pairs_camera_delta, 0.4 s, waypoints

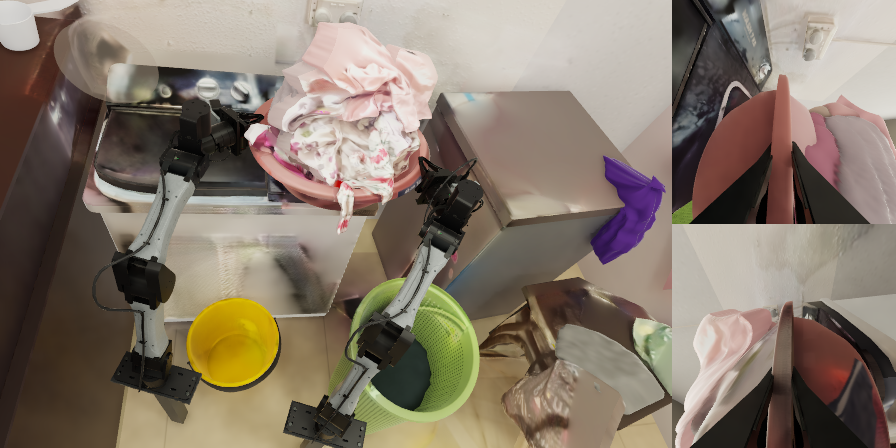R 213 -150 1043, -29 -80 52, -26 59 76, 15. L -191 -252 1035, 68 -45 57, 16 -67 -72, 16. Camera 1707, 18 -57 -80

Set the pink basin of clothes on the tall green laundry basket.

R: position x=+1 y=-17 z=-38 rotation rx=+6.9 ry=+4.3 rz=-1.4 grip=-15 | L: position x=+5 y=-15 z=-35 rotation rx=+6.7 ry=+1.5 rz=+0.8 grip=-16
